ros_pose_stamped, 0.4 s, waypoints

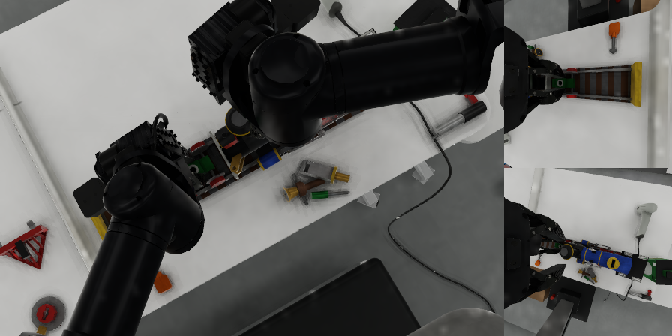R 456 -91 221, -5 1 -100, -97 -23 5, 63. L 459 10 51, 0 -25 -97, 100 -3 1, 26. Camera 216 34 1101, 18 -11 -98, -52 -86 0
right_pose: {position: {x: 0.4560, y: -0.0911, z: 0.2212}, orientation: {x: 0.783, y: -0.622, z: -0.023, w: 0.013}}
right_gripper: {position: 0.0629}
left_pose: {position: {x: 0.4586, y: 0.0096, z: 0.0508}, orientation: {x: 0.711, y: 0.691, z: -0.089, w: 0.091}}
left_gripper: {position: 0.0261}

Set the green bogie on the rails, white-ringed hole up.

right_pose: {position: {x: 0.4560, y: -0.0911, z: 0.2213}, orientation: {x: 0.782, y: -0.622, z: -0.023, w: 0.013}}
right_gripper: {position: 0.0637}
left_pose: {position: {x: 0.4585, y: 0.0097, z: 0.0508}, orientation: {x: 0.712, y: 0.691, z: -0.088, w: 0.090}}
left_gripper: {position: 0.0415}
